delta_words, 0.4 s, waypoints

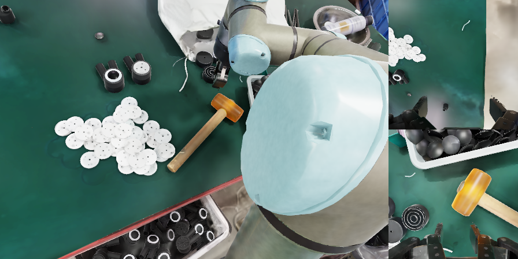R 157 668 556, -2 100 7, -15 7 -99, 41. L -385 334 187, -14 86 49, -95 1 -30, 87. Camera 781, 12 86 50, 99 -14 0

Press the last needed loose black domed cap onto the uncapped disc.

R right 122 near 11 tipaway 2 ccw 14 tipleft 1 open 1 L open 1
